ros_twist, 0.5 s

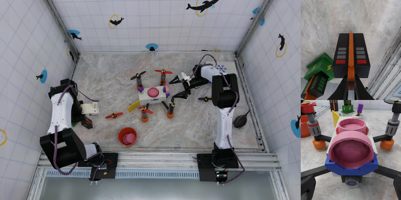R 378 -91 99, -19 95 -27, 98 19 -1, 91. L 179 385 133, -4 9 -100, -96 -28 1, 7. Camera -172 14 950, 49 2 -87, 1 -100 -2

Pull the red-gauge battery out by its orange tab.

right_twist: {linear: {x: 0.002, y: 0.001, z: 0.002}, angular: {x: 0.01, y: -0.02, z: 0.00}}
right_gripper: {position: 0.092}
left_twist: {linear: {x: -0.001, y: -0.002, z: -0.040}, angular: {x: 0.00, y: 0.00, z: 0.00}}
left_gripper: {position: 0.000}
